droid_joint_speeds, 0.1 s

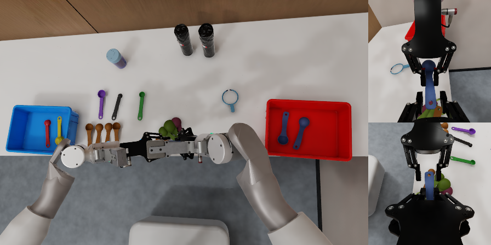R joints 71 35 -79 -70 24 13 57, 519 -73 125, 12 59 -80, 98 7 19, 15. L joints -45 21 51 -56 -23 -10 -54, 514 -38 122, 15 -93 -34, -98 -9 -19, 29. Camera 447 -216 861, 18 17 -97, 1 -99 -17

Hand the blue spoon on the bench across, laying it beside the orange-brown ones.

[0.00, 0.00, 0.00, 0.00, 0.00, 0.00, 0.00, 1.00, 0.01, 0.00, 0.00, 0.00, 0.01, -0.01, 0.02, 1.00]
